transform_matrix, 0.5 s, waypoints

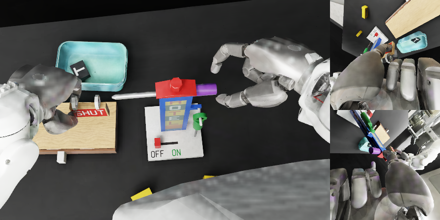R 410 -82 279, 4 62 -79, -100 6 0, 41, tips -49 -71 199, -47 -122 200, -24 -79 96, -4 -83 91, 16 -88 80. L 426 181 231, -1 -7 -100, 100 -8 0, 9, tips -39 85 192, -41 102 192, -25 76 99, -5 79 94, 14 82 84. Camera 191 54 871, 31 -5 -95, -17 -99 0
right matrix: -0.042 -0.998 0.037 0.410 -0.785 0.056 0.617 -0.082 -0.618 -0.003 -0.786 0.279; gripper: 0.041; thumb: -0.049 -0.071 0.199; index: -0.047 -0.122 0.200; middle: -0.024 -0.079 0.096; ring: -0.004 -0.083 0.091; little: 0.016 -0.088 0.080
left matrix: 0.075 0.997 -0.010 0.426 0.995 -0.075 -0.066 0.181 -0.066 -0.005 -0.998 0.231; gripper: 0.009; thumb: -0.039 0.085 0.192; index: -0.041 0.102 0.192; middle: -0.025 0.076 0.099; ring: -0.005 0.079 0.094; little: 0.014 0.082 0.084

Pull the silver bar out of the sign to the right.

right matrix: -0.058 -0.997 0.052 0.415 -0.785 0.078 0.615 -0.078 -0.617 -0.005 -0.787 0.277; gripper: 0.044; thumb: -0.049 -0.072 0.199; index: -0.047 -0.122 0.199
left matrix: 0.076 0.997 -0.010 0.426 0.995 -0.076 -0.065 0.181 -0.066 -0.005 -0.998 0.231; gripper: 0.006
